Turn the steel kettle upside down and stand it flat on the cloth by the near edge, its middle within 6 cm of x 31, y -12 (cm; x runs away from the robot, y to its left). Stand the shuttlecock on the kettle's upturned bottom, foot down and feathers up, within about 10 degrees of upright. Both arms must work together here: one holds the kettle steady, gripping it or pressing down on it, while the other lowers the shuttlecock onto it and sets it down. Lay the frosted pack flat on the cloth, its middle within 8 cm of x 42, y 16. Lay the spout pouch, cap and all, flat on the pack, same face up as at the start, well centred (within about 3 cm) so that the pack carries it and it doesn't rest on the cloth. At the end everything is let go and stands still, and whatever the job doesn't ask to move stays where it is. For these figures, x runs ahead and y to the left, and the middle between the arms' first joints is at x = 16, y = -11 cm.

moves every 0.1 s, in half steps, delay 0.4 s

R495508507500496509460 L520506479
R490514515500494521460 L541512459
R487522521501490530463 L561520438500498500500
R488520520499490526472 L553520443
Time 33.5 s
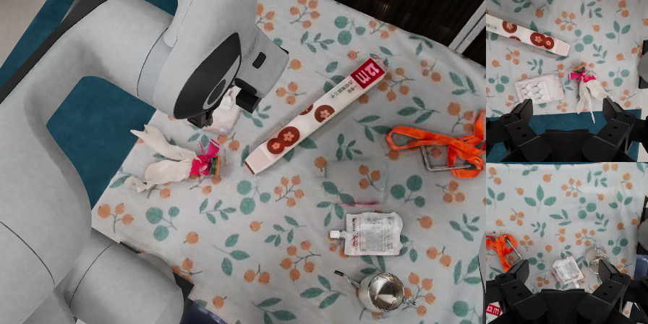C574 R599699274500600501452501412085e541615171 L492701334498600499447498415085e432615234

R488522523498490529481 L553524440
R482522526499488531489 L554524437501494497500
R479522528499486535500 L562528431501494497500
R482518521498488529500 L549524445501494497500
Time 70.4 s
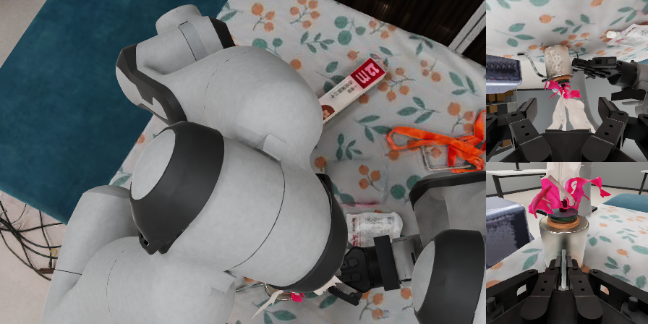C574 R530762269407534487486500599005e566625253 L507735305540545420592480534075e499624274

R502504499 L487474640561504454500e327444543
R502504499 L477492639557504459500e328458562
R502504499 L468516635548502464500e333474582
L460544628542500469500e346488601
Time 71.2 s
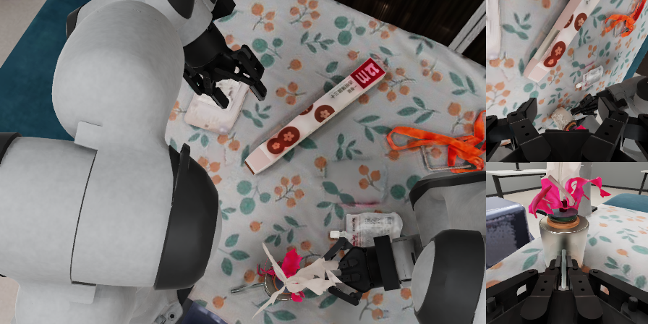C574 R530762269407534487486500599005e566625253 L501724345554573458578438491075e467609273

R502504499 L435626571517500502500e436540614
L439622559515500506500e453542604
R502504499 L446610547511500508500e466540590
R502504499 L456594536508500509500e478536575
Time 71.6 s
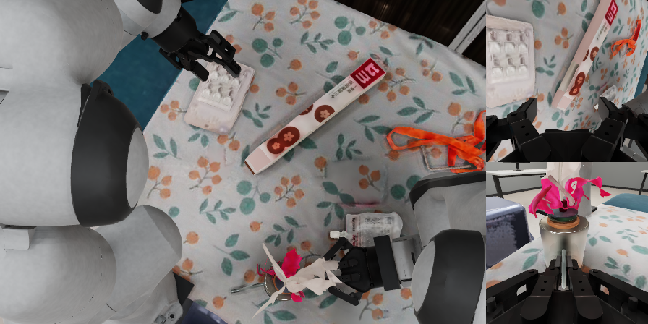C574 R530762269407534487486500599005e566625253 L490734360558576472574436478075e452609285

R502504499 L471572526504500507500e484528557
L486550520e490522543
L494536515
L498528513
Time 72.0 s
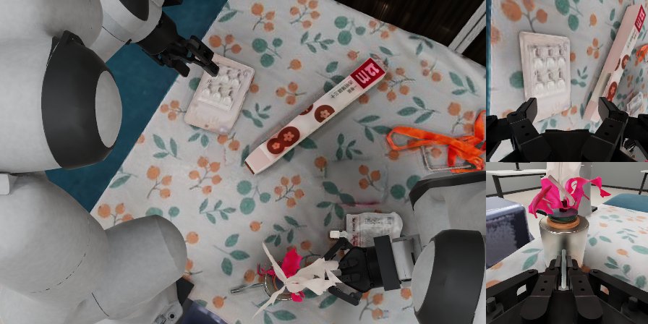C574 R530762269407534487486500599005e566625253 L480748368556580478575440472075e445613296

L499526510
R502504499 L498526508
L498524505
L500518504
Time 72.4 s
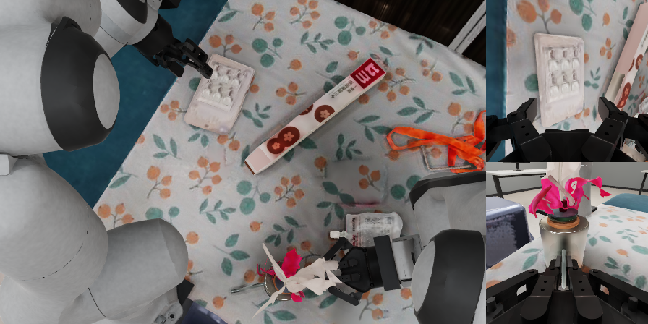C574 R530762269407534487486500599005e566625253 L477752369554581479575442470075e444615300

R502504499 L500510504
R502504499 L499502503
R502504499 L501498502
R502504499 L500496500
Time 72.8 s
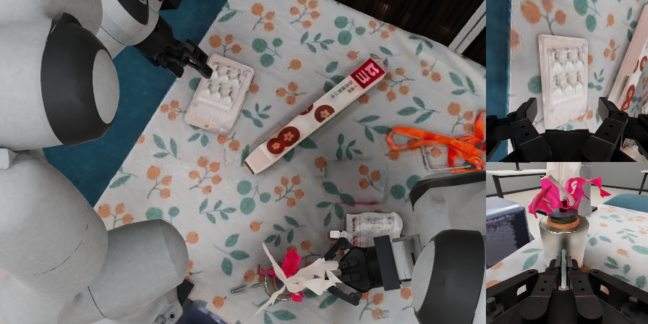C574 R530762269407534487486500599005e566625253 L477755370554582479576442470075e444616302

L502496499
L501496497
L501496497
L501496497
